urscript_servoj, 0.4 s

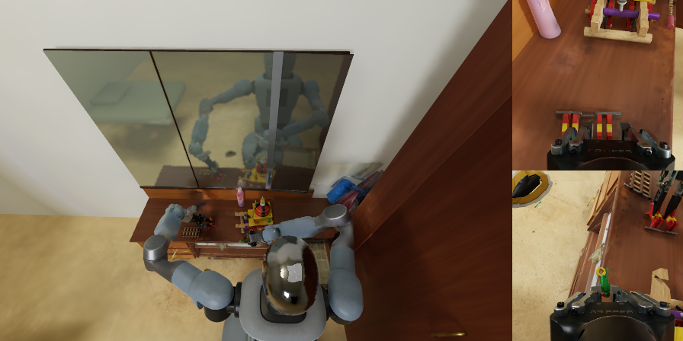R joints 24 75 -91 99 50 -28 2, 395 171 70, 21 54 -81, 90 22 38, 14. L joints -5 -30 64 -50 -42 -13 64, 511 409 41, 16 -57 -81, -96 -27 0, 34. Camera -124 76 1340, 66 2 -75, 3 -100 0
servoj([0.4271, 1.3156, -1.5854, 1.7338, 0.8803, -0.4941, 0.0268]) # right
rq_move(221) # right
servoj([-0.0845, -0.5269, 1.1090, -0.8671, -0.7328, -0.2292, 1.1097]) # left
rq_move(172) # left

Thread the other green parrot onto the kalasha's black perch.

servoj([0.4480, 1.3267, -1.6088, 1.7343, 0.9059, -0.4786, 0.0411]) # right
rq_move(255) # right
servoj([0.0624, -0.6249, 0.9677, -0.5710, -0.9126, -0.4690, 1.2943]) # left
rq_move(170) # left
